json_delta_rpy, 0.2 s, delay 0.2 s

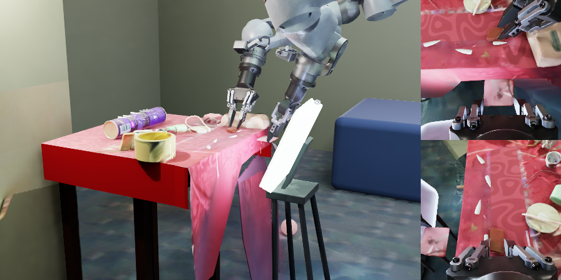R 599 -95 14, 2 53 -85, 100 -4 0, 24. L 474 -81 2, 43 -2 -90, -4 -100 0, 50. Camera -10 1180 347, 46 -85 -26, -88 -47 0

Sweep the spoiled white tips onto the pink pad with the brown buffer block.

{"right": {"position": {"x": -9.4, "y": 1.2, "z": -0.2}, "grip": 0.11}, "left": {"position": {"x": 0.3, "y": -0.2, "z": -0.5}, "grip": 0.40}}
